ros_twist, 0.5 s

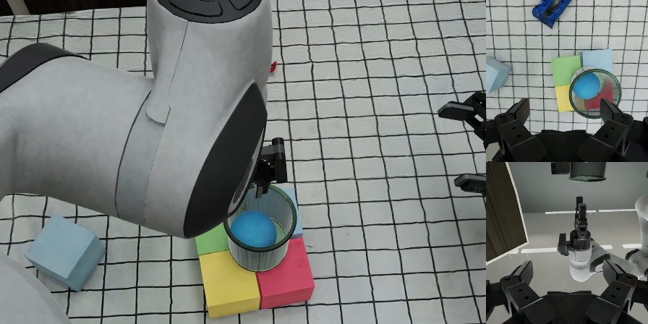R 430 -234 238, 1 94 34, -100 1 0, 85. L 388 43 236, 3 2 -100, 1 -100 -2, 85. Camera 112 29 839, 46 -3 -89, -6 -100 0

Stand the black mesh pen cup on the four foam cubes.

right_twist: {linear: {x: 0.000, y: 0.000, z: 0.000}, angular: {x: 0.00, y: 0.00, z: 0.00}}
right_gripper: {position: 0.085}
left_twist: {linear: {x: 0.000, y: 0.000, z: 0.001}, angular: {x: 0.00, y: 0.00, z: 0.00}}
left_gripper: {position: 0.085}
